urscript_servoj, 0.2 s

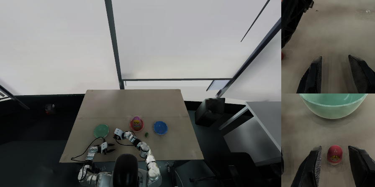R joints -75 3 63 59 45 13 29, 339 163 40, 22 81 -54, 96 -27 -1, 37. L joints -12 56 -17 25 -35 -20 -71, 242 163 29, 25 -89 -38, -96 -27 1, 36. Camera -46 -45 1077, 65 -2 -76, -1 -100 2
servoj([-1.3019, 0.0602, 1.0969, 1.0286, 0.7901, 0.2298, 0.5046]) # right
rq_move(141) # right
servoj([-0.2137, 0.9822, -0.2946, 0.4335, -0.6137, -0.3422, -1.2460]) # left
rq_move(143) # left

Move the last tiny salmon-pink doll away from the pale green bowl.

servoj([-1.3085, 0.0747, 1.1008, 1.0745, 0.7836, 0.2128, 0.5283]) # right
rq_move(145) # right
rq_move(146) # left
